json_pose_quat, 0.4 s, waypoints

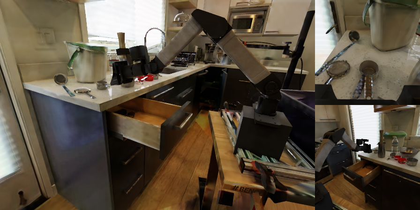R 643 105 46, 97 -2 -24, -2 -100 0, 38. Camera 113 647 213, 44 -83 -35, -88 -48 4
{"arm": {"position": [0.643, 0.105, 0.046], "rotation": [0.005, 0.786, -0.007, 0.618], "gripper": 0.038}}

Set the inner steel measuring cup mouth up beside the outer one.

{"arm": {"position": [0.650, 0.101, 0.036], "rotation": [0.003, 0.797, 0.001, 0.604]}}
